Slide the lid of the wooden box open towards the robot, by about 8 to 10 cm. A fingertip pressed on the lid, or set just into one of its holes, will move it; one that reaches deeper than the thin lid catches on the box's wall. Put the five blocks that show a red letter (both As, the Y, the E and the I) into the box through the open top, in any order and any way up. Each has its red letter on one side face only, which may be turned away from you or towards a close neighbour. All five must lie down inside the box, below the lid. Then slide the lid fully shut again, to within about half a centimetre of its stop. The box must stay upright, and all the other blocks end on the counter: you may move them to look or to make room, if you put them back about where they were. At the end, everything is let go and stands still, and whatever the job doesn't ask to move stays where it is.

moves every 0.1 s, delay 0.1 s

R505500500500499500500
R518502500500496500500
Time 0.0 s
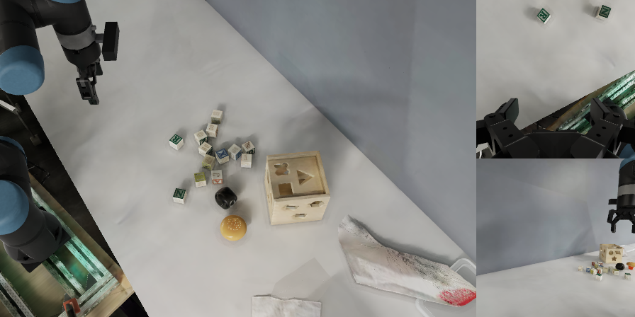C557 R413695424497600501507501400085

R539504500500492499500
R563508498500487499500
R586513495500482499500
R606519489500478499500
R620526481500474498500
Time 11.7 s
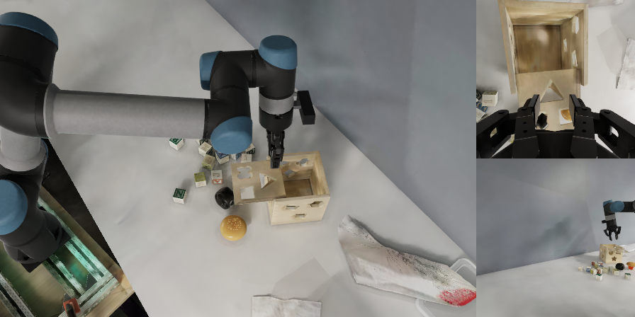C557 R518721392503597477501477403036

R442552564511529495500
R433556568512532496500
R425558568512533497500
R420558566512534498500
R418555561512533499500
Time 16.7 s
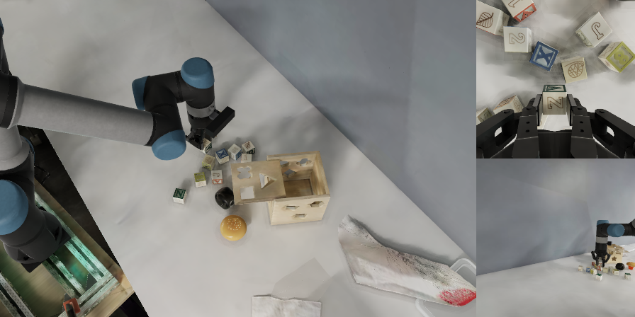C557 R473757429499600500439499421028

R502474501
R502474501
R502472501
R502471501
R502470501
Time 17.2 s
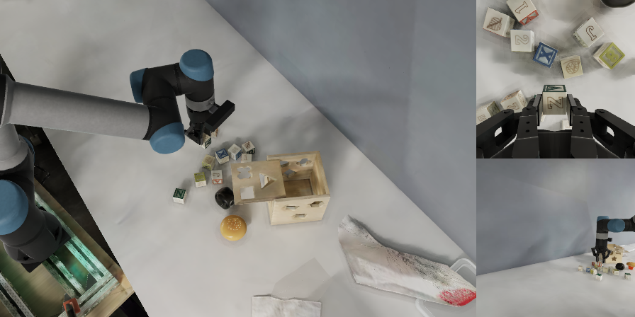C557 R473750429499600500439499421028

R502470501
R502470501
R502471501
R502477501
R502483501
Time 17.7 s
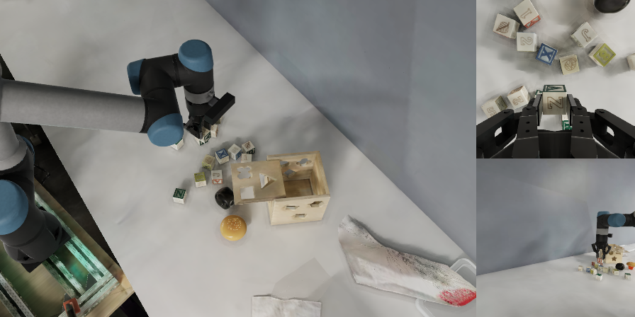C557 R473743429499600500439499421028

R502488501
R502492501
R501494501
R501496500
hold
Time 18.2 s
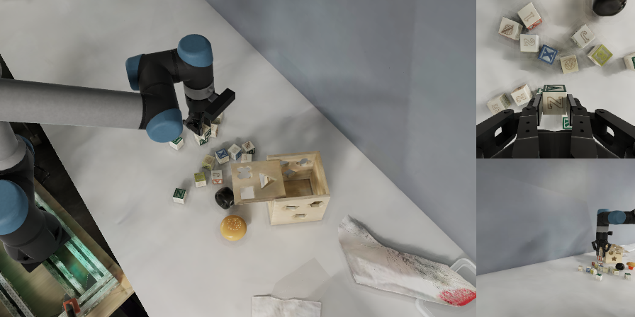C557 R473740429500600500439500421028

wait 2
R500502500
R500502500
R500502500
R499502500
R499502500
R499502500
R499502500
R504500498
R519494495
R541486488500499500490
R567475478500498500490
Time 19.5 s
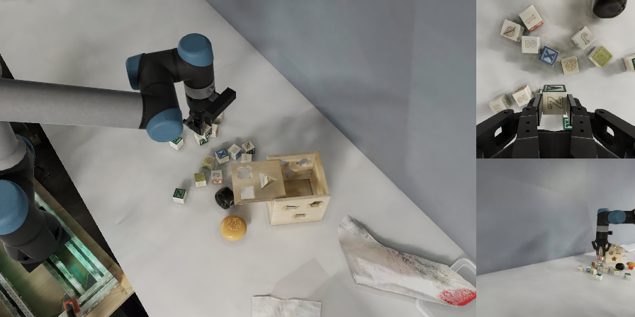C557 R476739428500600500439500421028

R591466467500497500490
R609460455500496500490
R588467461500497500490
R594466451500497500490
R595465442500497500490
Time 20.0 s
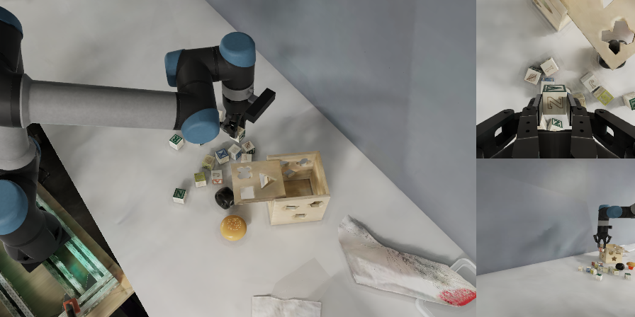C557 R502730418500600500442500419028

R600464432500496500490
R578471444500497500490
R573473440500497500490
R564477441
R557479443500498500490
